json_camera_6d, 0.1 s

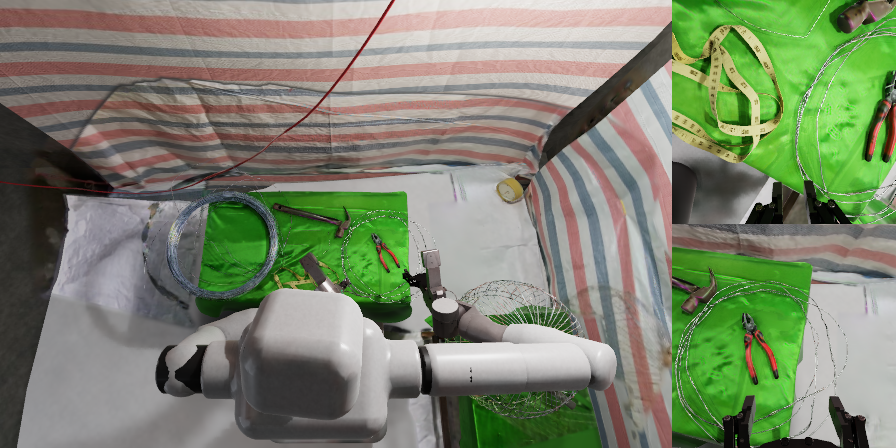R 262 149 1232, -9 -36 93, 99 -13 5, 70. L 18 212 1307, 16 2 99, 75 -66 -11, 20. Camera 1420, 0 -32 -95
{"right": {"position": [0.262, 0.149, 1.232], "rotation": [-0.104, -0.925, -0.365, 0.990, -0.130, 0.047], "gripper": 0.070}, "left": {"position": [0.018, 0.212, 1.307], "rotation": [-0.645, -0.754, 0.122, 0.747, -0.656, -0.107], "gripper": 0.020}}

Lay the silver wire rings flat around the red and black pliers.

{"done": true}
